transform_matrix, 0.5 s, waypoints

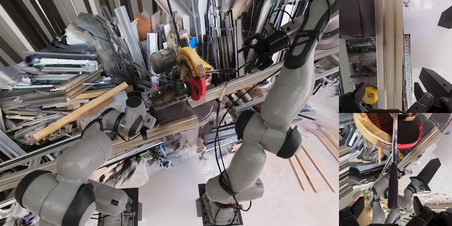R 471 -350 660, -10 79 -61, -53 -56 -64, 89. L 361 127 216, 2 0 -100, -96 -28 -2, 89. Camera -102 -4 1266, 49 -3 -87, -6 -100 0
right matrix: 0.845 -0.525 -0.100 0.471 -0.256 -0.561 0.787 -0.350 -0.469 -0.640 -0.609 0.660; gripper: 0.089
left matrix: 0.283 -0.959 0.025 0.361 -0.959 -0.283 -0.001 0.127 0.008 -0.023 -1.000 0.216; gripper: 0.089

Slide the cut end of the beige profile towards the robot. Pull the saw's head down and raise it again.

right matrix: 0.837 -0.538 -0.101 0.472 -0.264 -0.560 0.785 -0.353 -0.479 -0.631 -0.611 0.661
left matrix: 0.281 -0.960 0.001 0.365 -0.960 -0.281 0.000 0.127 0.000 -0.001 -1.000 0.215
